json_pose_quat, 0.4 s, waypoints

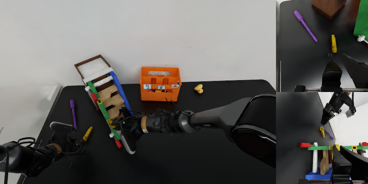R 301 146 117, 22 87 -44, 46 31 83, 10. L 265 309 46, 55 -15 -83, -28 -96 -1, 30. Camera 27 36 628, 65 3 -76, -1 -100 -4
{"right": {"position": [0.301, 0.146, 0.117], "rotation": [0.033, -0.263, -0.808, -0.526], "gripper": 0.010}, "left": {"position": [0.265, 0.309, 0.046], "rotation": [0.036, 0.946, -0.136, 0.293], "gripper": 0.030}}

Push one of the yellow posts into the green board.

{"right": {"position": [0.305, 0.145, 0.115], "rotation": [0.029, -0.262, -0.810, -0.523], "gripper": 0.050}, "left": {"position": [0.272, 0.304, 0.052], "rotation": [0.043, 0.938, -0.138, 0.315]}}
